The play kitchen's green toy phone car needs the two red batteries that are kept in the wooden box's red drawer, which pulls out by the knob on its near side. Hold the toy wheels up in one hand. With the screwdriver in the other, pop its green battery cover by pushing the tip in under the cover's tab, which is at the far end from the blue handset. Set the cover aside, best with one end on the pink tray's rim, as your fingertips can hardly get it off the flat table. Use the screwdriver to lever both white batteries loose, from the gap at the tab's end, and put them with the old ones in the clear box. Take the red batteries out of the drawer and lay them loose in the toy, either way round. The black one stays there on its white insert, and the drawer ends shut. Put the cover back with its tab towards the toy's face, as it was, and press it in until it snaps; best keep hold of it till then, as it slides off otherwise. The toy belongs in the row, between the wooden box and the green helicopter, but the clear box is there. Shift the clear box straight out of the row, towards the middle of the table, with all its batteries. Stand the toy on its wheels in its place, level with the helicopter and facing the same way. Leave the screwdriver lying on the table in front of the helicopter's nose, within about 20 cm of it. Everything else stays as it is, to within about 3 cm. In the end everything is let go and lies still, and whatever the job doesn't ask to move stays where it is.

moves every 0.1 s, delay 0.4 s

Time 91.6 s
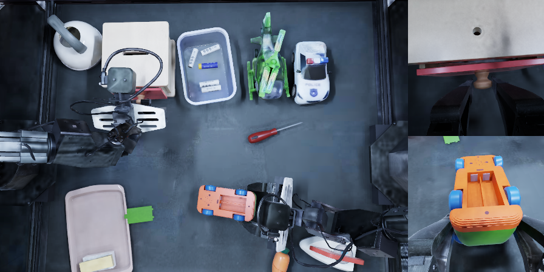C583 R511677236418555514517500599060 L456677294501582558600500498024

R501502500 L501502469
R501502500 L501501475
R501502500 L501501485
R501502500 L501502491
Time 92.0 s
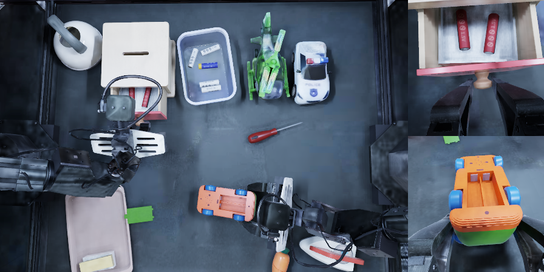C583 R511677236418555514517500599060 L456677281502582558600499498024

R501502500 L501502494
R501502500 L501501495
R501502500 L500501495
R501502500 L500501495
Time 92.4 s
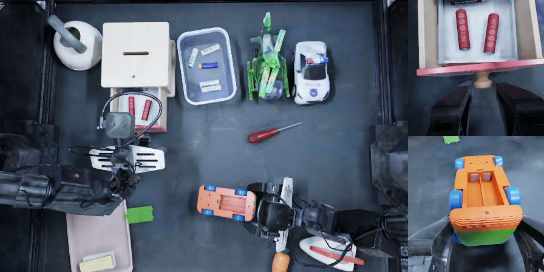C583 R511677236418555514517500599060 L456677276502582558600499498024

R501502500 L501502496
R501502500 L501501498
R501502500
R501502500
R501502500
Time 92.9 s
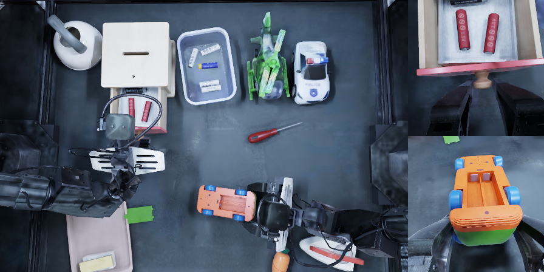C583 R511677236418555514517500599060 L456677275502582558600499498024

R501502500
R501502500 L500500500500500500514
R501502500 L500500500500500500511
R501502500 L500500500500500500508
R501502500 L501498501
R501502500 L501499501
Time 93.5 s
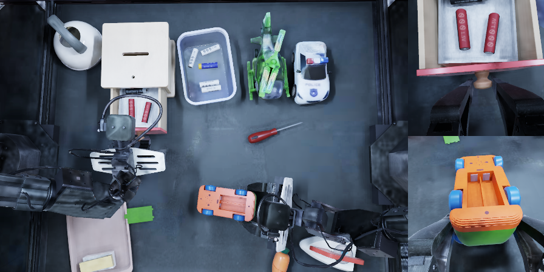C583 R511677236418555514517500599060 L456677275501582557600499499025

R501502500 L501499501
R501502500 L500492497
R501502500 L500485492
R501502500 L501470490498500501500
R501502499 L502458490494499501500
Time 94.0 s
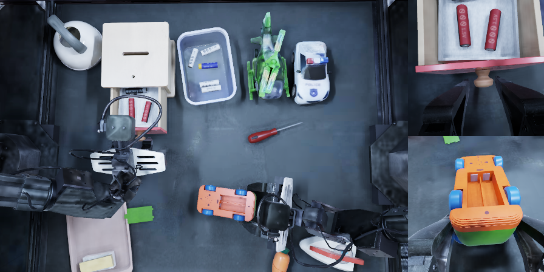C583 R511677236418555514517500599060 L456677274501582557600499499034

R501502500 L501451497486497502500
R501502500 L500449502479496504500
R501502500 L498461516477494504500
R501502500 L497474525477493504500
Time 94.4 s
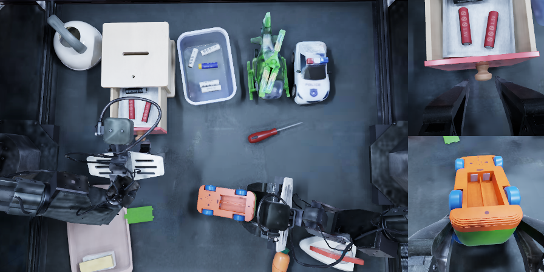C583 R511677236418555514517500599060 L456670271499583555600502498034

R501502500 L496489533480494503500
R501502500 L496498538483494502500
R501502500 L497501532490496500500
R501502500 L499502525495497499500
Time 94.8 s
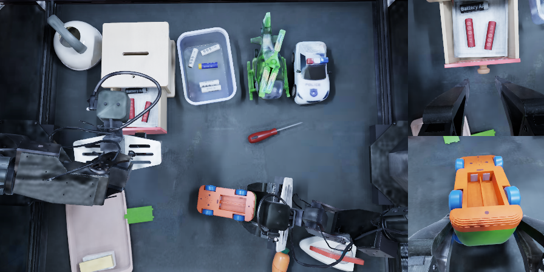C583 R511677236418555514517500599060 L455657275491594532600509500034

R501502500 L502501512
R501502500 L503500505
R501502500 L503500503
R501502500 L502499502
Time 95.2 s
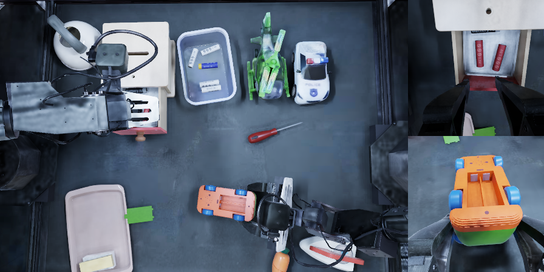C583 R511677236418555514517500599060 L453657287487598518599512503034

R501502500 L502499502
R501502500 L502499502
R501502500 L502499502
R501502500
R501502500
R501502500
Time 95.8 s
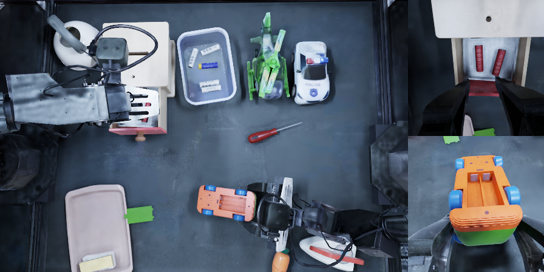C583 R511677236418555514517500599060 L453657288488598517599512503034

R501502500
R501502500 L499508501500500500488
R501502500 L499515501500500500488
R501502500 L496525503500500501494
R501502500 L493531503
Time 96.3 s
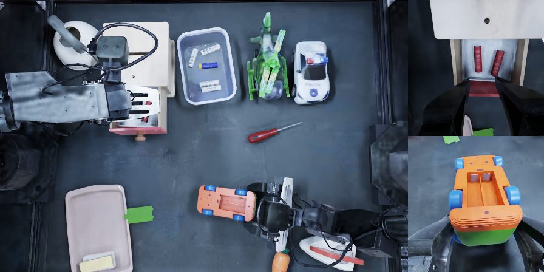C583 R511677236418555514517500599060 L454657288489598517599511504031

R501502500 L493529504
R501502499 L493524503
R501502500 L493521503
R501502500 L493519502
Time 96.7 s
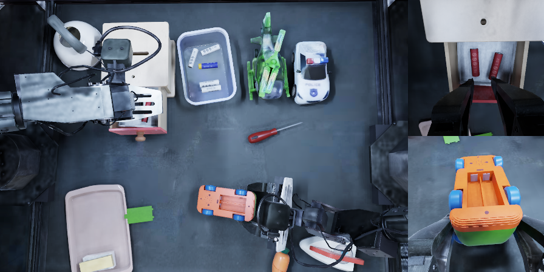C583 R511677236418555514517500599060 L454663289490598517599510503022

R501502500 L493516502
R501502500 L493514501
R501502500 L494509500
R501502500 L494507499
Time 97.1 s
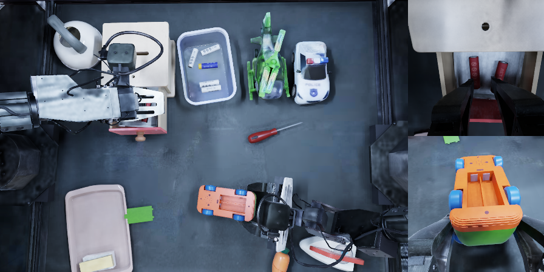C583 R511677237418555514517500599060 L454670290490598517599510503022

R501502500 L494506499
R501502500 L494506499
R501502500 L493505499
L494505499
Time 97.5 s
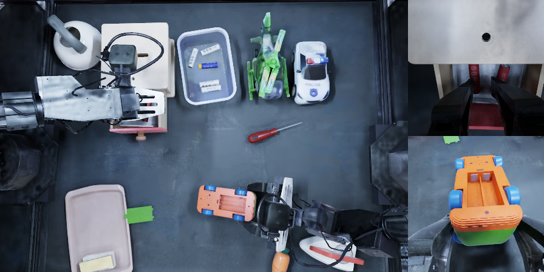C583 R511677237418555514517500599060 L454672291490598518599510503022

R501502500 L494505499
R501502500 L493506499
R501502500 L494505499
R501502500 L495499498
R501502500 L495493497
R501502500 L494489496
R501502500 L495486496
L497489497
R501502500 L500493497
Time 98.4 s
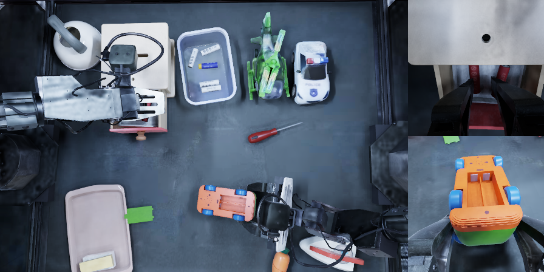C583 R511677237418555514517500599060 L453671291488598517599511503022

R501502500 L501495498
R501502500 L500496498
R501502500 L501496498
R501502499 L500496498
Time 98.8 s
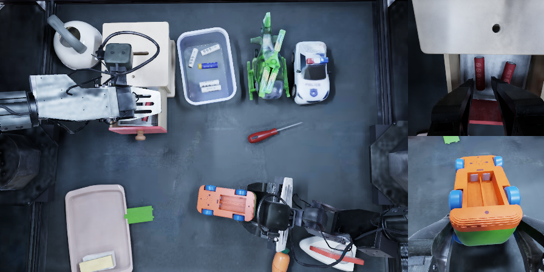C583 R511677237418555514517500599060 L452669290487598517599512504022

R501502499 L500497498
R501502500 L500498498
hold
R501502500
R501502500
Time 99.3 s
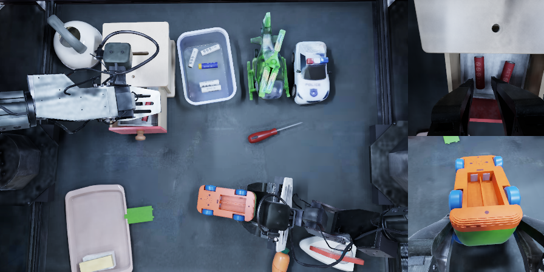C583 R511677237418555514517500599060 L452668290488598517599511504022

R501502500
R501502500 L498504501
R501502500 L496508502
R501502500 L495511502
R501502500 L495513503
R501502500 L495514504
R501502500 L495515504
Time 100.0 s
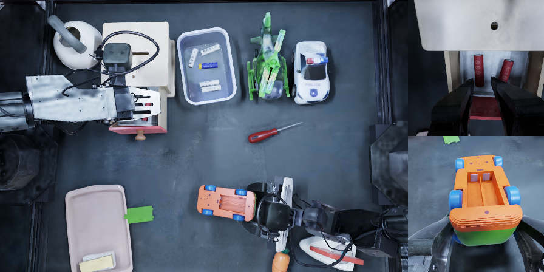C583 R511677237418555514517500599060 L452668290489598517599511503022

R501502500 L495512503
R501502500 L495509503
R501502499 L495506502
R501502500 L495506502
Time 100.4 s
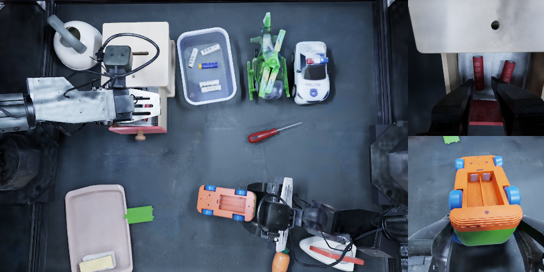C583 R511677237418555514517500599060 L452671290490598518600510502022

R501502500 L495506502
R501502499 L497504502
R501502500 L498503501
R501502500
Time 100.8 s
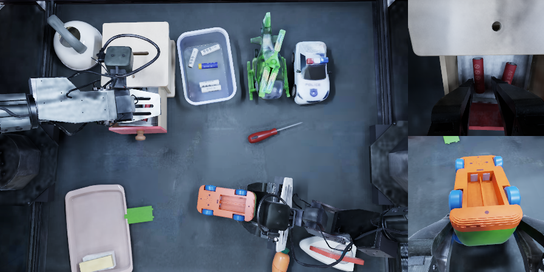C583 R511677237418555514517500599060 L451672290490598518599510503022

hold
R501502500
hold
R501502500 L500500500500500500478
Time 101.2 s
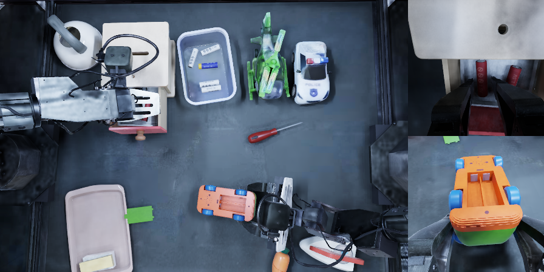C583 R511677237418555514517500599060 L451673291488598517599511503022

R501502500 L500500500500500500478
R501502500 L500500500500500500488
R501502499 L500500500500500500488
R501502500 L500500500500500500488
R501502500 L503491501
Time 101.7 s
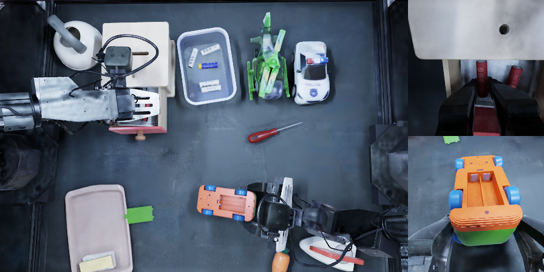C583 R511677237418555514517500599060 L450673291488598517599511503013

R501502500 L505483500
R501502500 L512468500
R501502500 L517456499
R501502500 L524456491501508496490
R501502500 L529459482501515494490
R501502500 L536469470501525492490
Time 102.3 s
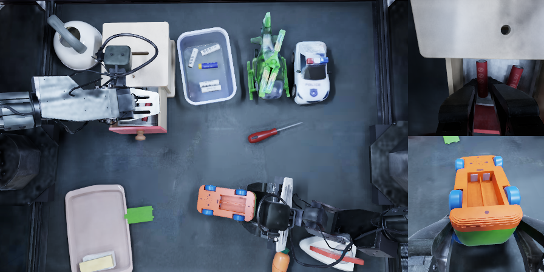C583 R511677237418555514517500599060 L451670291486598517599514505013

R501502500 L540476463502531490490
R501502500 L540482462503537489490
R501502500 L538484464503540488490
L535484468503542487490
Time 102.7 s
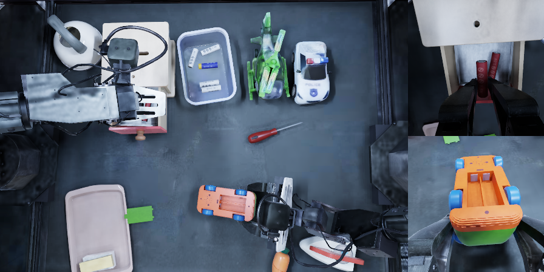C583 R511677237418555514517500599060 L458658286491598519599511490013

R501502500 L532485469503544487490
L530488469503544487490
R501502500 L529489469503543487490
R501502500 L530492467503543487490
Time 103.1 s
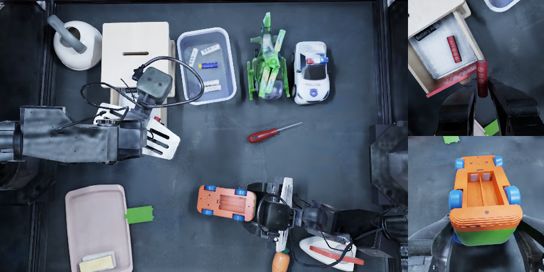C583 R511677237418555514517500599060 L470655274512597521584502446013

R501502499 L529495465502542488490
R501502500 L532500460502540489490
R501502500 L535505457501537489490
R501502500 L537508455501530491490
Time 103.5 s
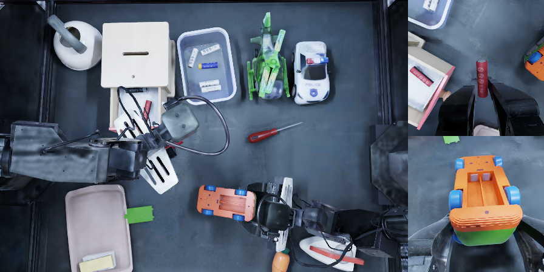C583 R511677237418555514517500599060 L480654265534593513543497410013

R501502499 L539506456500523492490
R501502500 L538504457499514494490
R501502500 L537503458499508495490
R501502500 L531500466499504496490
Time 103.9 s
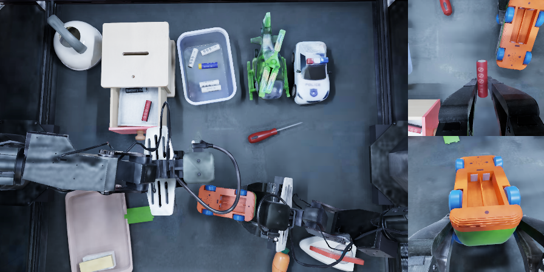C583 R511677237418555514517500599060 L490657253545589498498498400013

R501502500 L524497472499502497490
R501502500 L516494483499501497490
R501502500 L510492490499501497490
L507491493499501497490
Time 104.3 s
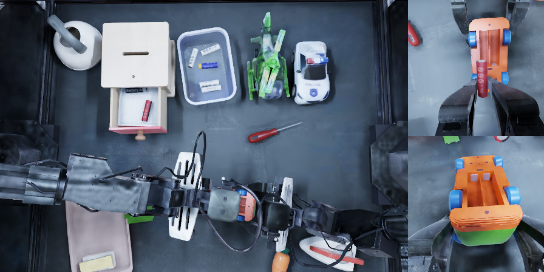C583 R511677237418555514517500599060 L500662241547588492486499401013

L507490494499501497490
R501502500 L506489494499501497490
L506490494499501497490
R501502500 L504492495
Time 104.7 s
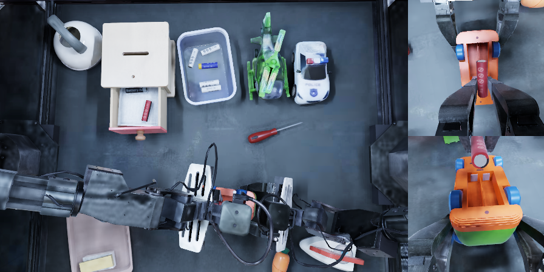C583 R511677237418555514517500599060 L502663238547588492486498401013

R501502499 L503493496
R501502500 L502495498
R501502500 L502496499
R501502500 L501497500
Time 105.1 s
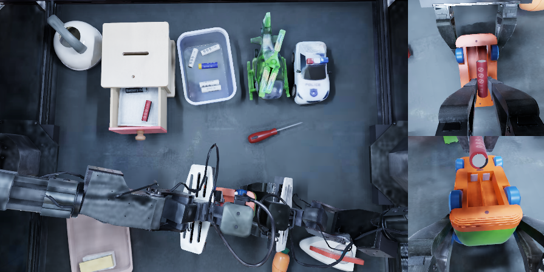C583 R511677237418555514517500599060 L504661237548587492486498401013

R501502500 L500498500
L500498500
R501502500 L500498500
R501502499 L500498500
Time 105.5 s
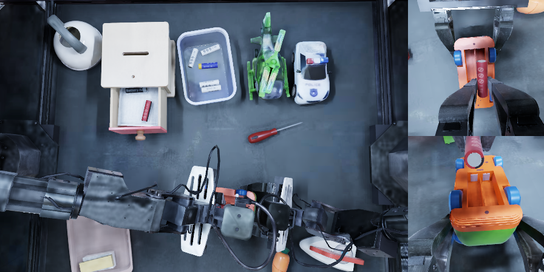C583 R511677237418555514517500599060 L504661237549587491486498401013

L500498500
R501502500
R501502500
R501502500
hold
R501502500 L502506499
R501502499 L505512498
R501502500 L506517497
R501502500 L505521497
R501502499 L504522498
R501502500 L504520499
L503518499
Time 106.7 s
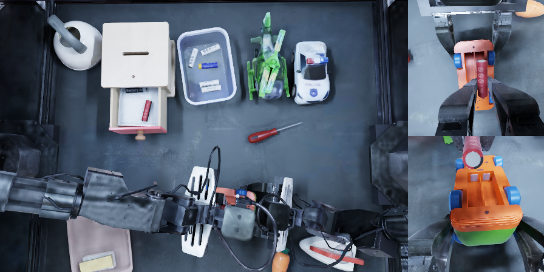C583 R511677237418555514517500599060 L505661236550586491485498401013

R501502500 L503516500
R501502500 L501512500
R501502500 L500511500
R501502500 L500509500
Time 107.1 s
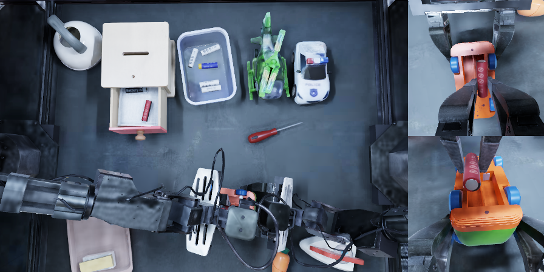C583 R511677237418555514517500599060 L507666235550586491485498401013

R501502500 L500509500
R501502500 L500509500
R501502500 L499509500
R501502500 L499506500
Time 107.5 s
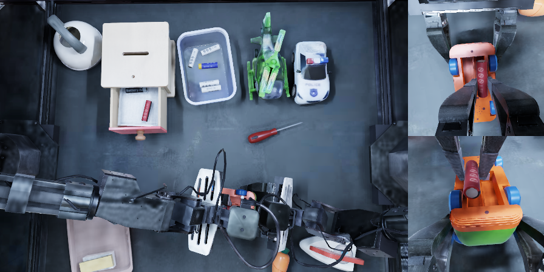C583 R511677237418555514517500599060 L507667235550586491485498401013

R501502500 L500503500
R501502500 L500502500
R501502500
R501502500
R501502500
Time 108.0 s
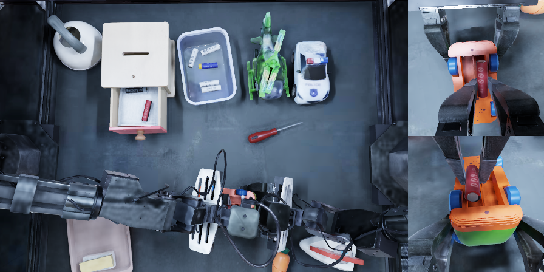C583 R511677237418555514517500599060 L507668235549587491486498401013

R501502499 L500500500500500500514
R501502500 L500500500500500500512
R501502500 L500500500500500500509
R501502500
R501502500
R501502500
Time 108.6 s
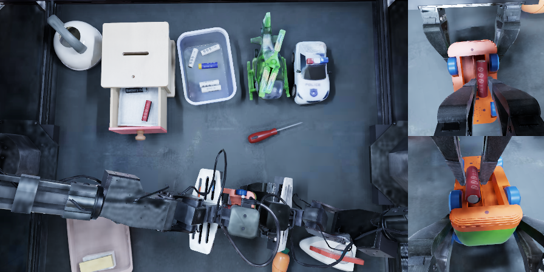C583 R511677237418555514517500599060 L507669235549587491486498401023

R501502500 L497493501
R501502500 L495486501
R501502500 L489475505500499500500
R501502500 L483465509500497499500
R501502500 L472467521498490499500
L462475532497484499500
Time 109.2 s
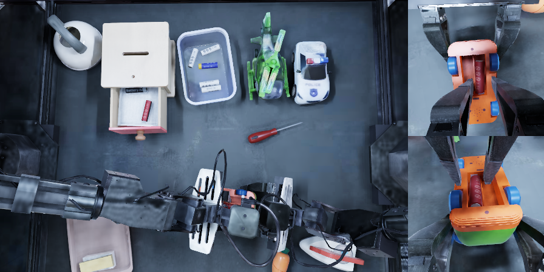C583 R511677237418555514517500599060 L507668236548587491486498401024

R501502500 L458482539496475499500
R501502500 L458485543495469499500
R501502499 L461489540495465500500
R501502500 L463491538495464500500
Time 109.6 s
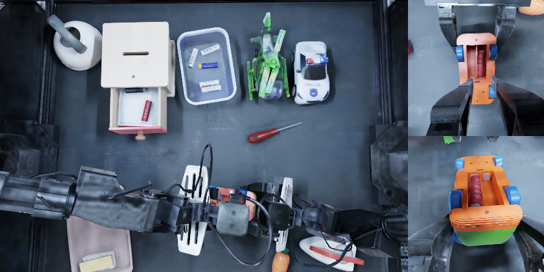C583 R511677237418555514517500599060 L499658240550586494496495400024

R501502500 L464495536495463500500
R501502500 L464497535495462501500
R501502499 L463500535495462501500
R501502499 L462502536495462502500
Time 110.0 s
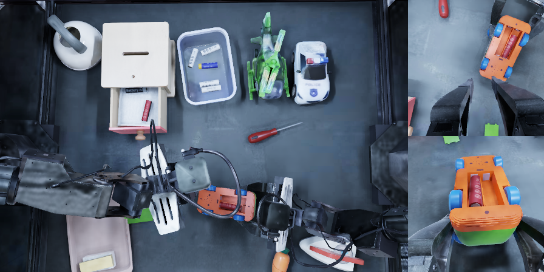C583 R511677237418555514517500599060 L486653252551586507538485409024

R501502500 L460504539495464502500
R501502500 L457505542496465502500
R501502499 L455506543497471502500
R501502500 L455506542497477502500
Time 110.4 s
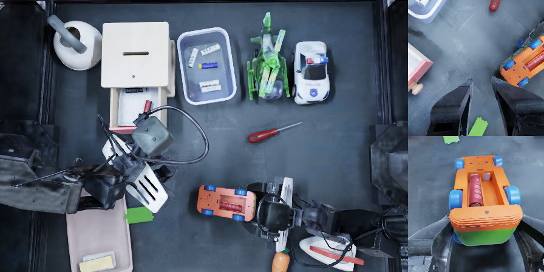C583 R511677237418555514517500599060 L474651263543587523579476443024

R501502500 L463510536498484502500
L469513531499488503500
R501502500 L482518521500494503500
R501502500 L491521514500497503500
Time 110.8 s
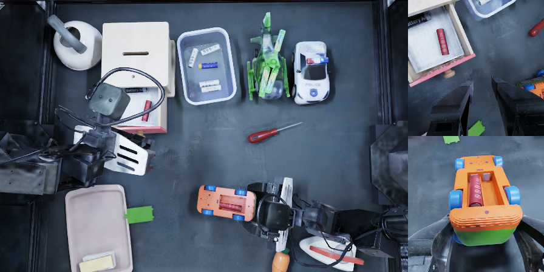C583 R511677237418555514517500599060 L462651274535589530592473472024

R501502500 L494517509
R501502500 L494513506501500503500
R501502500 L493510505501500503500
R501502500 L493509504501499504500
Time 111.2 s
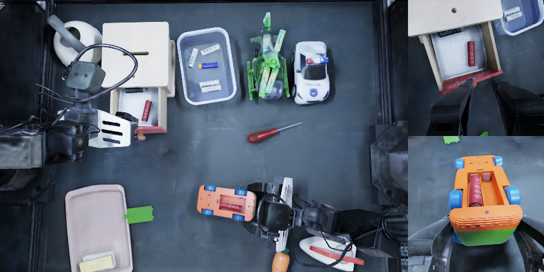C583 R511677237418555514517500599060 L457654282533589532594472481024

R501502500 L493508504501499504500
R501502500 L492508504501499504500
R501502500 L494507503
R501502499 L496504502
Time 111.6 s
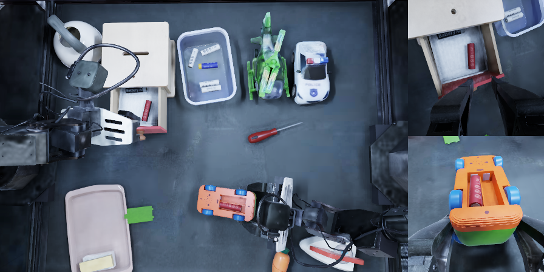C583 R511677237418555514517500599060 L457655282533589532594472481024

R501502500 L498502501
R501502500 L499501501
R501502500
R501502500
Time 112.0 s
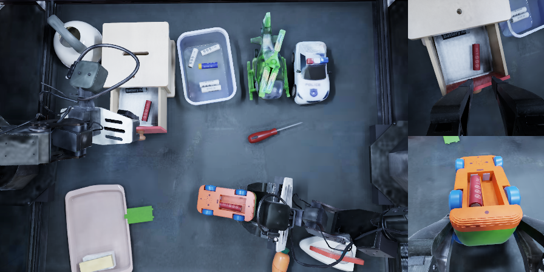C583 R511677237418555514517500599060 L456657283530589533595475481024

R501502500
R501502500
R501502500 L503502503497502502500
R501502499 L504506506495503504500
R501502500 L507508510491505506500
R501502499 L509508509488506508500
R501502499 L511512509491504505500
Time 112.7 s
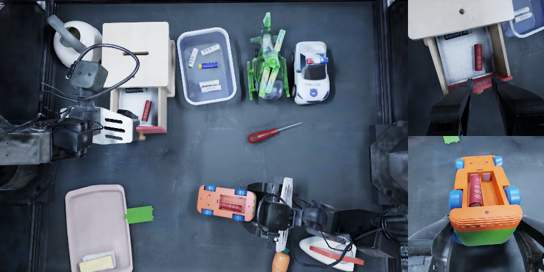C583 R511677237418555514517500599060 L455658283529590532595477481024

R501502499 L511517508495501502500
R501502499 L511517505
R501502500 L511514505
R501502500 L509513504
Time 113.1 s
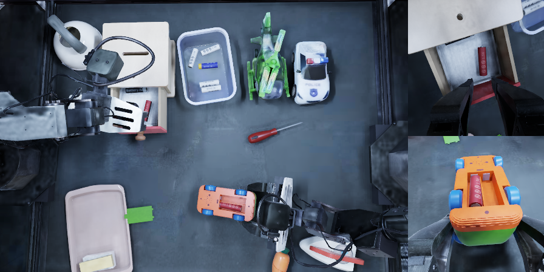C583 R511677237418555514517500599060 L456663287521596521596484477024

R501502500 L507513503
R501502500 L505511503
R501502500 L503509502
R501502500 L502505501
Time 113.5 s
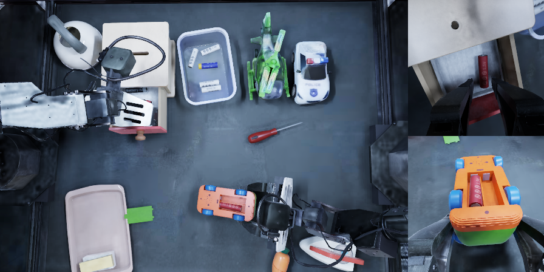C583 R511677237418555514517500599060 L459669289520596519596484477024

R501502500 L501502500
R501502500
R501502500
R501502500
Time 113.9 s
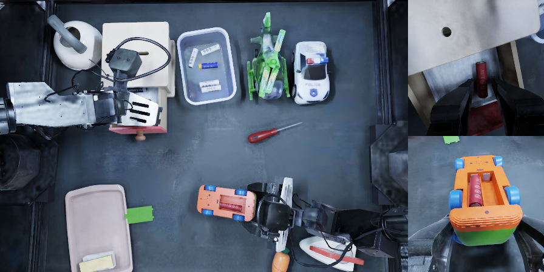C583 R511677237418555514517500599060 L460673290521596519596484476024

R501502500
R501502500
hold
R501502500 L500499500500500500476
R501502500 L500499500500500500476
R501502499 L500499500500500500488
R501502499 L500499500500500500488
R501502500 L500499500500500500488
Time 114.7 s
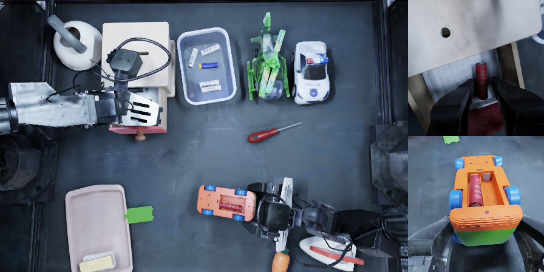C583 R511677237418555514517500599060 L460673290521596519596484476013

R501502499 L499491500
R501502499 L498482500
R501502500 L497467499
R501502499 L499456499500502498490
R501502500 L508457492501507497490
R501502500 L517462484502511496490
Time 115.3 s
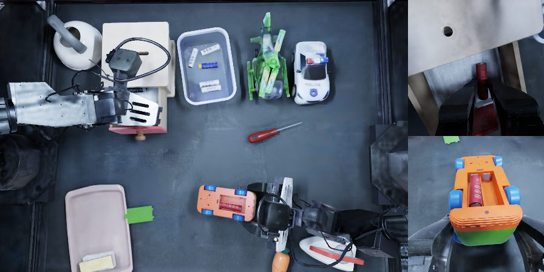C583 R511677237418555514517500599060 L459672290519596519596485477013

R501502500 L530472472505520495490
R501502500 L538479463507528494490
R501502500 L540484461508535493490
R501502499 L539489463509539493490
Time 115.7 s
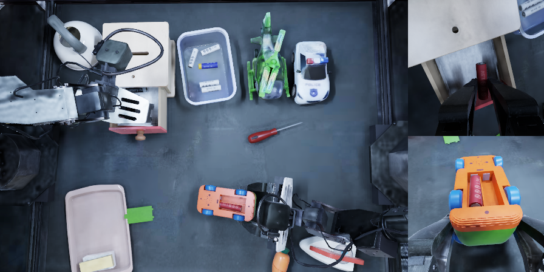C583 R511677237418555514517500599060 L459659288522596518595484472013

R501502499 L537490467510541493490
R501502500 L536491467509541493490
R501502500 L535494466509541492490
R501502500 L536496466508541492490
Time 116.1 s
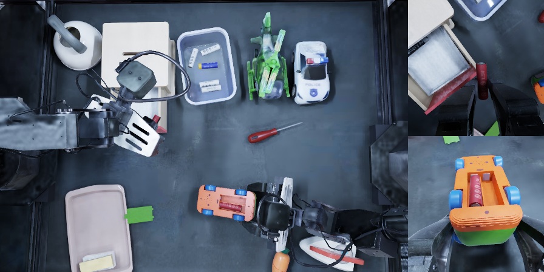C583 R511677237418555514517500599060 L470654276534593516575483436013

R501502500 L538501462508539492490
R501502500 L541505459507537492490
R501502500 L543507455505530493490
R501502500 L543508455504524494490
